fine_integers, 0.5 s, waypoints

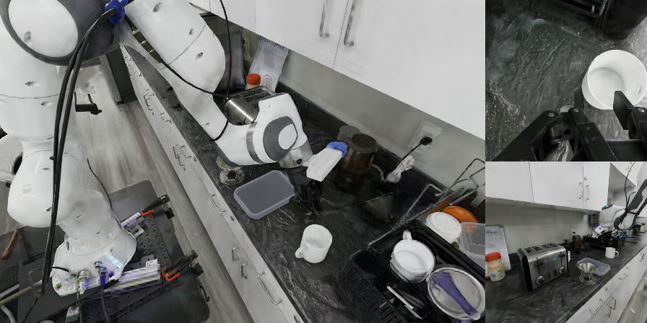R 539 -264 137, 16 -47 -87, -95 -32 0, 36. Camera 142 -536 719, 38 64 -66, 85 -52 -1
53924,-26423,13670,22542,-16216,6064,3639

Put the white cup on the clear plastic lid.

55251,-29839,7248,22532,-16200,6081,3644
